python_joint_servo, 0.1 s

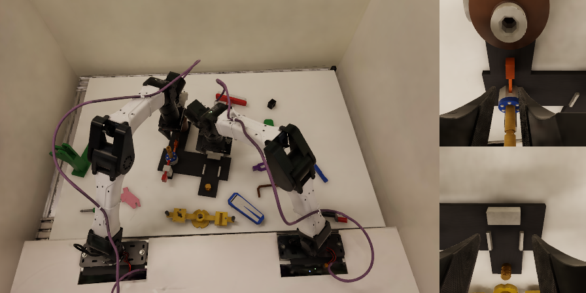R joints 44 121 99 -56 16 55, 324 -17 71, 32 -6 -94, -20 -98 0, 63. L joints -23 129 111 -65 -1 -12, 396 133 68, 12 -4 -99, -20 -98 1, 28. Camera -169 -24 945, 51 -1 -86, -4 -100 -1
right.servo_j([0.773, 2.113, 1.721, -0.984, 0.280, 0.952])
right.gripper.move(0.063)
left.servo_j([-0.404, 2.248, 1.931, -1.134, -0.010, -0.205])
left.gripper.move(0.028)

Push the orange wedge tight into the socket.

left.servo_j([-0.415, 2.263, 1.927, -1.108, -0.024, -0.216])
